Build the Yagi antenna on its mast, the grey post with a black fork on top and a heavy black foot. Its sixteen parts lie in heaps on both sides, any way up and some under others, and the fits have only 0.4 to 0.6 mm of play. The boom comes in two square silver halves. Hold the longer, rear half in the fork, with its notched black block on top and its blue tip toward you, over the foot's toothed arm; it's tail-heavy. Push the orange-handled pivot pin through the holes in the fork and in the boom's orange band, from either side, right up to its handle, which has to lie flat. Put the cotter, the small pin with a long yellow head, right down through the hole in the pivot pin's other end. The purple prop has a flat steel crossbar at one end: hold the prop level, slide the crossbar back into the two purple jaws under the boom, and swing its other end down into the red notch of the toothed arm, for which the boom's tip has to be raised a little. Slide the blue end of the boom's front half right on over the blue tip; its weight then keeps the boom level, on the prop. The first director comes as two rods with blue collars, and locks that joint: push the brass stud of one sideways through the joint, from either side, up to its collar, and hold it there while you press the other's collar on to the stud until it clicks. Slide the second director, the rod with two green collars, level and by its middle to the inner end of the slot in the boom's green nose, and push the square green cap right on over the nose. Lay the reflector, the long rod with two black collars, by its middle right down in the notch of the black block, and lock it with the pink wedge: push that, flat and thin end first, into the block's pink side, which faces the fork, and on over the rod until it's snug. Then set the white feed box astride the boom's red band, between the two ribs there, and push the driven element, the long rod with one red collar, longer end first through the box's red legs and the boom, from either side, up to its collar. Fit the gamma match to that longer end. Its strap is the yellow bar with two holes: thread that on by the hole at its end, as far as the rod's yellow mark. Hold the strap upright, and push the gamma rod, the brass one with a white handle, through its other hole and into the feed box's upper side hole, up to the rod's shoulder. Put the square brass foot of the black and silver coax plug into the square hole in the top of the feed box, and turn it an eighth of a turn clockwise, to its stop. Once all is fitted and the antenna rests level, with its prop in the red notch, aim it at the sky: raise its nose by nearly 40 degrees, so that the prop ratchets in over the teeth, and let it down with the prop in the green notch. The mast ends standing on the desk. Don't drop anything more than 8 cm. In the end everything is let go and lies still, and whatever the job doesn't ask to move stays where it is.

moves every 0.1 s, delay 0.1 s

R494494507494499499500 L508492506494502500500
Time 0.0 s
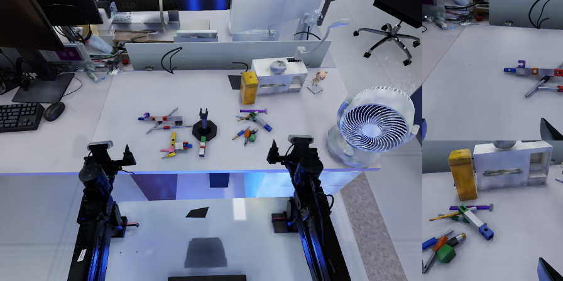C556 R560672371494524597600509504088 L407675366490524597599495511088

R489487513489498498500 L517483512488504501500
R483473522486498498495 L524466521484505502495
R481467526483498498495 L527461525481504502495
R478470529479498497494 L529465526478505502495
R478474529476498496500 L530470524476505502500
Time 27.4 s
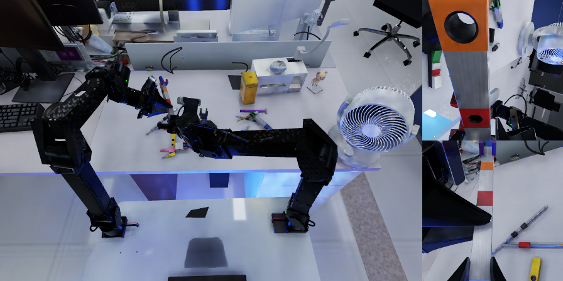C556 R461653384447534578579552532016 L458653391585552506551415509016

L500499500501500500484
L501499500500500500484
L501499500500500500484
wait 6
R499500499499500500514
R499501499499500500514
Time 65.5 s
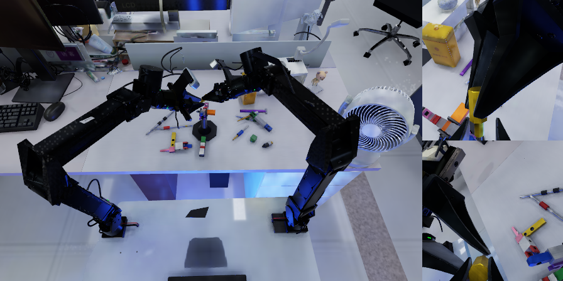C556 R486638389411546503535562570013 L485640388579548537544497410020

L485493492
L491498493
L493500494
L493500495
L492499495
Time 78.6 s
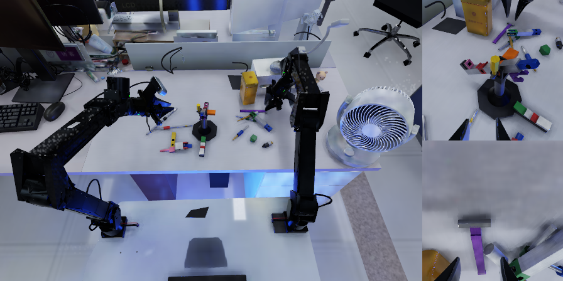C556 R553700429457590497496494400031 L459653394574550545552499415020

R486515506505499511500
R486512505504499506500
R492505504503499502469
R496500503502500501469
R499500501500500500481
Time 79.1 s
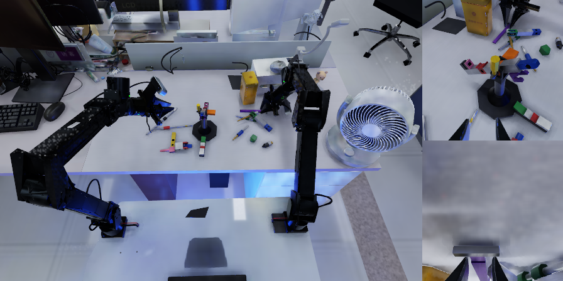C556 R549705430449586500497498400014 L459653394574550545552499415020

R500500500500500500491
R499500500500500500491
R499500500500500501491
R499488500
R499475500
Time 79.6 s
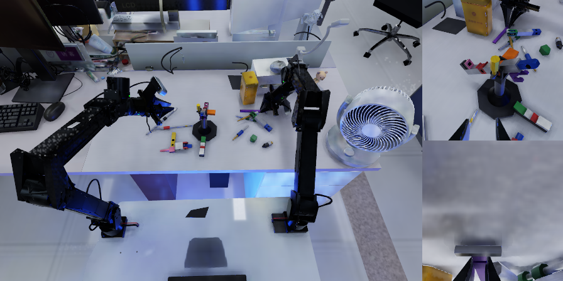C556 R549704430449586499497498400009 L459653394574550545552499415020

R499466500
R499464499
R499476498
R499489498
R499497499
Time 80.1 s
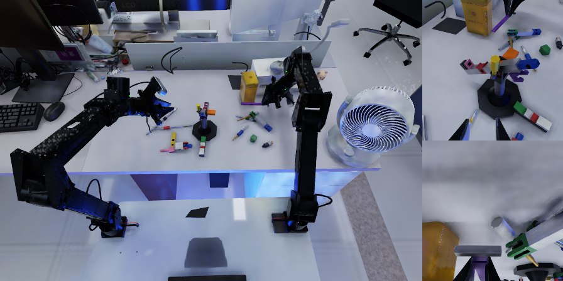C556 R549693430449586499497498400009 L459653394574550545552499415020

R500497500
hold
hold
R507497487501495499491
R515496474501491498491
R524494460502486496491
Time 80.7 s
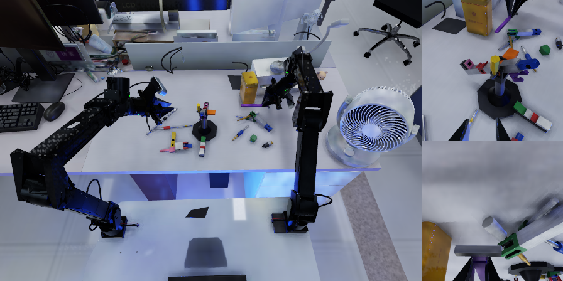C556 R550693425449586496502496400009 L459653394574550545552499415020

R528494453503483495491
R525497447503480496491
R522500446503479497491
R522507446502476499491
R523513448501473500491
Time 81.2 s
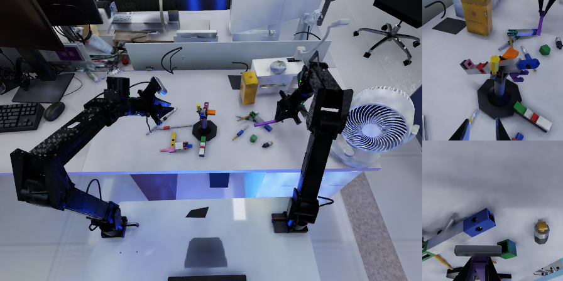C556 R562691400455588484530498405009 L459653394574550545552499415020

R522517451500471502491
R520517453500470504491
R513519469500479503491
R507522484501488501491
R503520496501494500491
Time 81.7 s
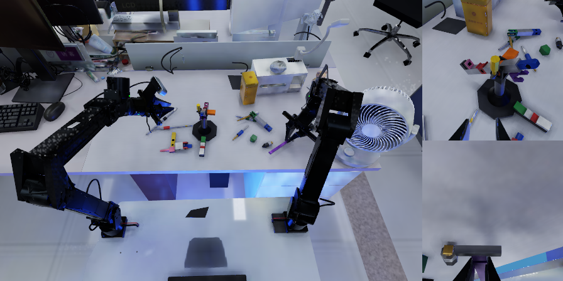C556 R569699384459586469559499419009 L459653394574550545552499415020

R502519498500497500491
R501511498
R501505498
R501502498
R501502498
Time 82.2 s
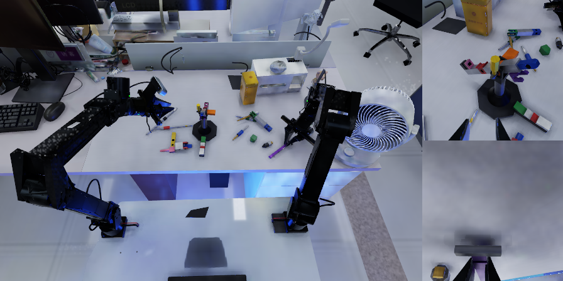C556 R570704384460586469561500421009 L459653394574550545552499415020

R501502498
R501502498
R501502498
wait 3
R500500499500500500516
R500500499500500500516
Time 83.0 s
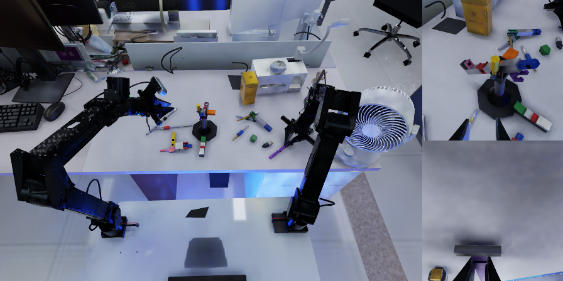C556 R570705383460586468562500422011 L459653394574550545552499415020

R500500500500500500513
hold
hold
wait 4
R502488502
R505477504
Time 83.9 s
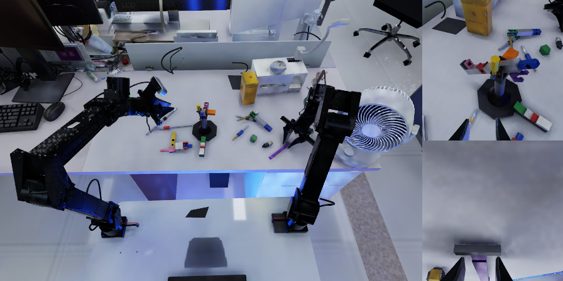C556 R570704383460586468562500422024 L459653394574550545552499415020

R500472499505500492500
R494473493511499483500
R487481490517499476507
R485491491520501472507
R486495492522503472505
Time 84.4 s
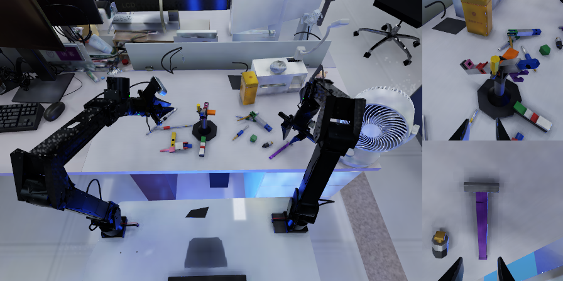C556 R566693379484597484565498424029 L459653394574550545552499415020

R487495495524504472500
R491495497522504476500
R493495499519504479500
R498497502512504487500
R501498504506503494500
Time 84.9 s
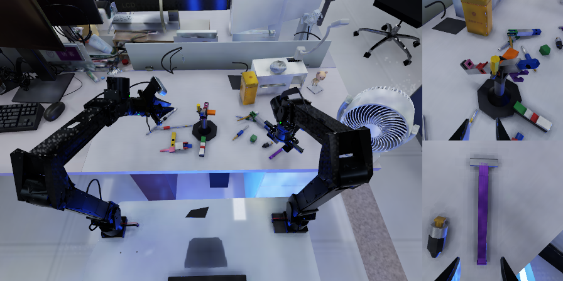C556 R560691375517598513563499423030 L459653394574550545552499415020

R504499504503502498500
R503499503
R502499503
R502499503
R502500502
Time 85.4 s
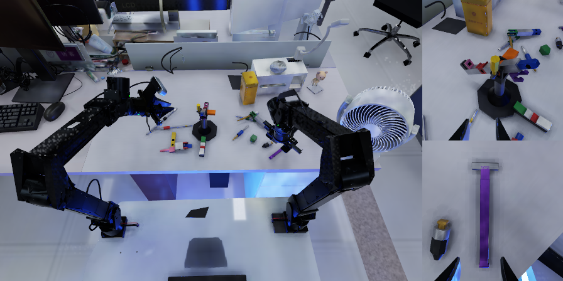C556 R561691376518597514562500422030 L459653394574550545552499415020

R501500501
hold
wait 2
R502512502501501500500
R504525503502501501500
R505530505
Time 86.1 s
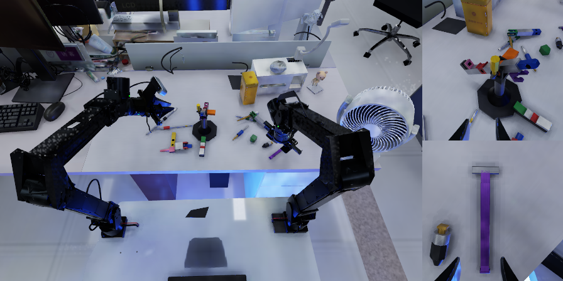C556 R562695376519597515561501421030 L459653394574550545552499415020

R504528507
R502522507
R501518505
R500510503501499501469
R498505501500499502469
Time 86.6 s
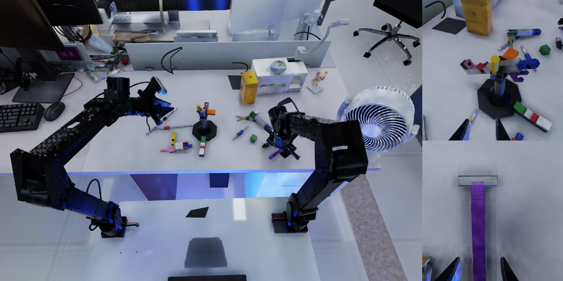C556 R564704378519597517560502420024 L459653394574550545552499415020

R498502500500499501482
R498501500499499501491
R498501500499499501491
R498501500499499501491
R498488500
R498476499
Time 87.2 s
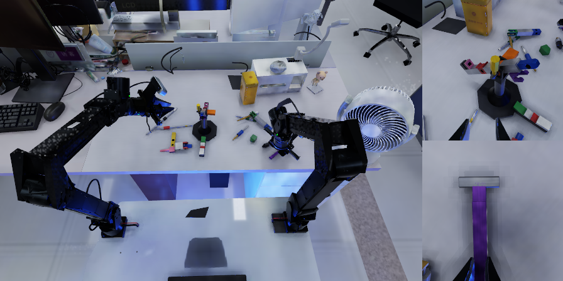C556 R564704378518597516561502421009 L459653394574550545552499415020

R500467499
R501467498
R501480497
R500492498
R500499498
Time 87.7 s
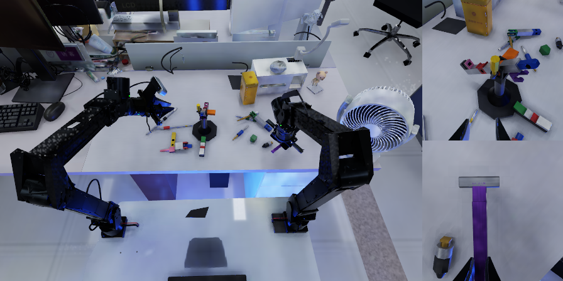C556 R564693378518597517561502421009 L459653394574550545552499415020

hold
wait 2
R484496498500495500491 L503505505491497499500
R468493496500490500491 L507510509482494497500
R451489494501486500491 L511515512474492495505
R445488493501485499491 L513516512469491494505
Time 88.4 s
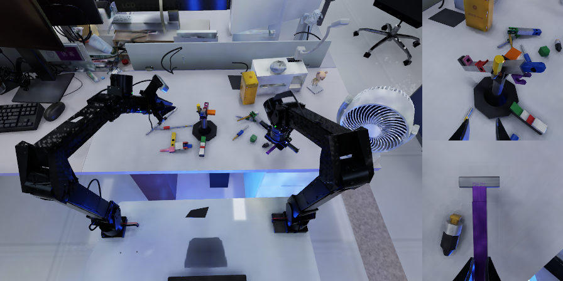C556 R553691377515597518570502429009 L461656397574555540556483419022

R441487493501484498491 L514517513467490494506
R443488492500484498491 L514517512466490494500
R443488491500484498491 L514517511465490493505
R444488491501484498491 L515517510465490493500
R443489492501484498491 L515516509465490493505
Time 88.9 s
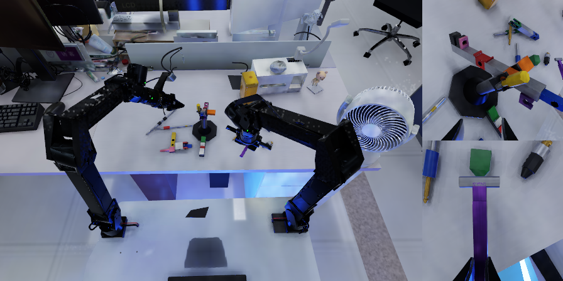C556 R523685372509597523588503453009 L466665405575563521564442449031

R443489493501484497491 L516515509466490493500
R443489493501483497491 L515515509466490493500
R444488492501483498491 L515515510465491493500
R447489492501484498491 L515515510465491493500
R449489492501484498491 L516515509465490493500
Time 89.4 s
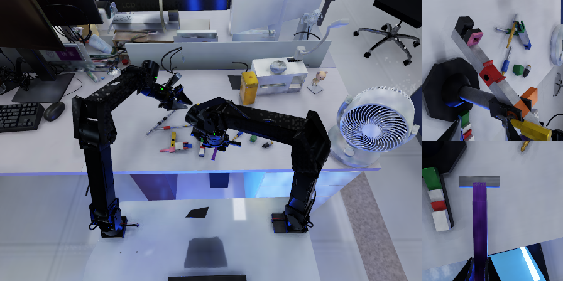C556 R494679368503597525598502479009 L473674412580560501560420496034

R466493502501489497491 L515514508465490493500
R483496512501493498491 L515513509465490493500
R497499512500497498491 L514512507466491493500
R501499506 L513511506468492494500
L511507505474494495500
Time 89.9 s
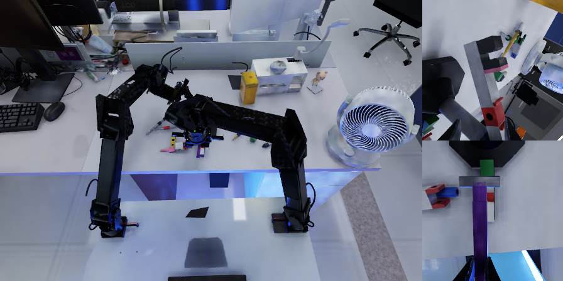C556 R484677370502597526600501490009 L479682419587548488548424544034

L509505504478494495500
L506500500486497497500
L503497498493499498500
L501496497497500499500
L501496497
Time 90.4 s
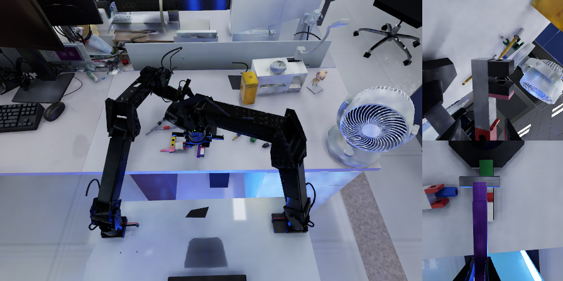C556 R484677370502597525600500490009 L481684420589543484543431558034

L501497497
L502497497
L501497497
L501497498
L500497499
L500497500
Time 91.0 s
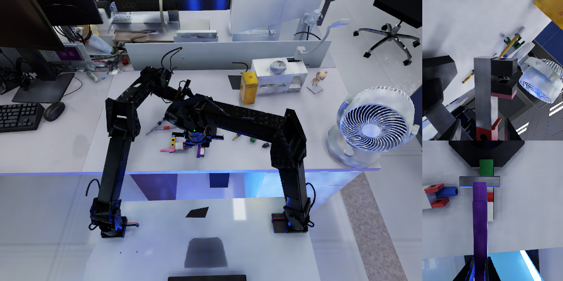C556 R484677370502597525600500491009 L481684420589542483543432560034

L500498500
hold
hold
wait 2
L505502499
L510504498
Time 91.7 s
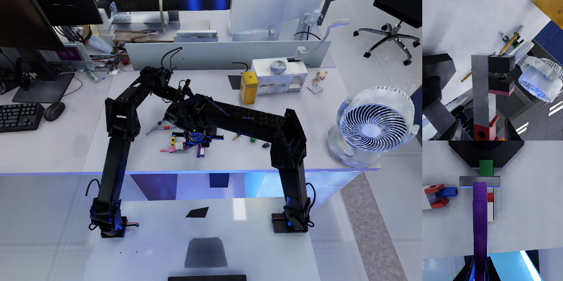C556 R484677370502597526600500491009 L481683419589542484543432560034

L513506498
L513506499500500499500
L512506499
L512506499
L508504500
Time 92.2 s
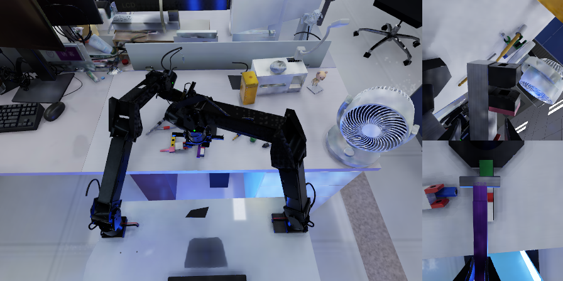C556 R484677370502597526600500491009 L487686418590541483542433560034

L504502501
L500501502501500500484
L499500502501500500484
L499501502500500500491
L499502501
